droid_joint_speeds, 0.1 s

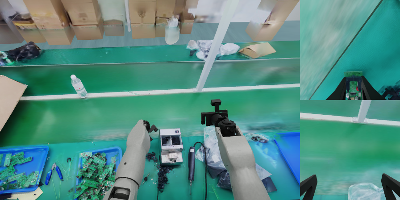R joints 5 -9 0 97 -1 -41 1, 598 -291 261, 78 -6 -63, 2 -99 13, 89. L joints 13 -6 -8 -54 -73 44 59, 529 93 26, 0 1 -100, -79 -61 0, 21. Torso joints -65. Base. Camera 163 63 979, 60 -2 -80, -2 -100 0

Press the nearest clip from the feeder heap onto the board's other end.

[0.00, 0.00, 0.00, 0.00, 0.00, 0.00, 0.00, 0.01, 0.01, -0.01, 0.00, 0.05, 0.02, -0.02, -0.04, 0.88, 0.000, 0.000, 0.000, 0.00]
